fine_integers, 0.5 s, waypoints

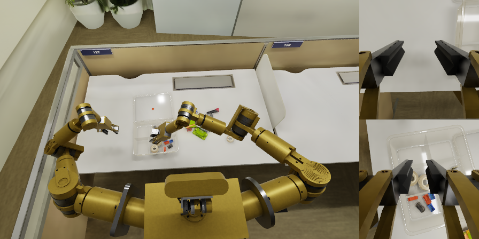R 372 190 165, 16 48 -86, 98 -17 9, 21. L 432 443 152, 13 -1 -99, -1 -100 1, 51. Camera -86 43 1266, 46 -2 -89, -5 -100 -1
37217,19034,16484,-21194,-18253,-6580,2120,43213,44339,15217,31243,-148,2084,5060

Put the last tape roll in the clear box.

44437,2331,9316,-19980,-20029,-4592,2322,43234,44345,15205,31240,-156,2076,5156
